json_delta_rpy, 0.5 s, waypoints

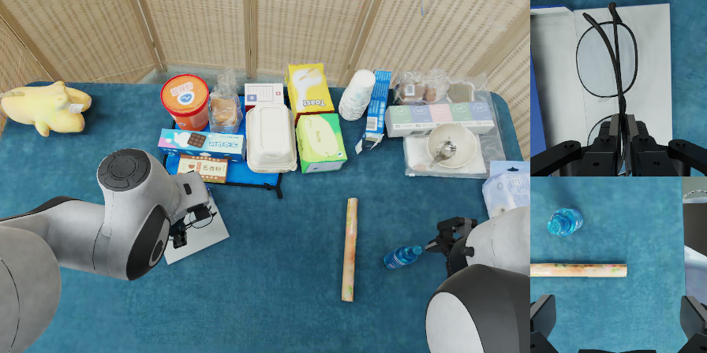R 324 -247 303, -4 2 -100, -100 1 4, 85. L 401 205 79, 0 -2 -100, -87 -49 1, 4. Camera 241 9 840, 37 3 -93, 12 -99 2

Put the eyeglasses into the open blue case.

{"left": {"position": {"x": 10.4, "y": -2.7, "z": -2.0}, "rotation": {"roll": 1.0, "pitch": 0.5, "yaw": 3.4}, "grip": 0.00}}
